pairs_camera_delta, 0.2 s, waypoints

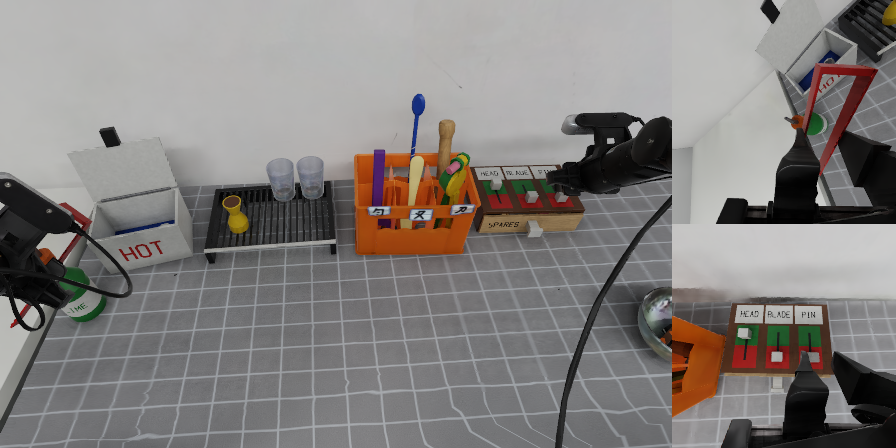R 407 -68 696, 2 11 99, 100 -2 -2, 34. L -380 46 513, -26 2 96, 76 62 20, 43. Camera 589, -3 -66 -75

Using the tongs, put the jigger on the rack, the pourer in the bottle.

R: position x=+0 y=+0 z=+0 grip=-1 | L: position x=+27 y=+21 z=+19 rotation rx=-8.8 ry=+4.1 rz=+8.7 grip=-1
